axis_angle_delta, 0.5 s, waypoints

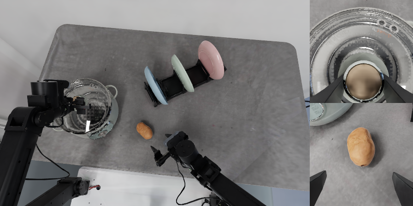R 216 -17 91, 37 68 -63, 66 -67 -33, 84. L 323 319 197, 46 2 -89, 4 -100 0, 46. Camera 157 -5 812, 30 4 -95, 10 -99 -1

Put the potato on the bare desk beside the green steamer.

right position: 0.0 0.0 0.0; rotation: 0.27 0.46 0.85 0.4; gripper: 8.5
left position: -0.1 0.0 -1.5; rotation: -0.16 -0.42 0.89 0.4; gripper: 0.1
